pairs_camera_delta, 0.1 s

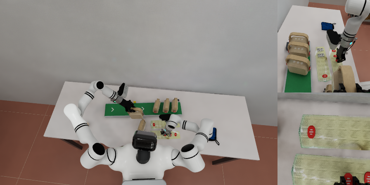R 221 351 1362, 0 47 88, 100 -8 4, 17. L -36 120 1168, 66 49 57, -11 81 -57, 22. Camera 1398, -2 -49 -87

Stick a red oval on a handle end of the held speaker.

R: position x=-2 y=-18 z=-23 rotation rx=+2.7 ry=-7.6 rz=-2.1 grip=-7 | L: position x=+1 y=+1 z=-1 rotation rx=+0.4 ry=+0.5 rz=+0.8 grip=-22
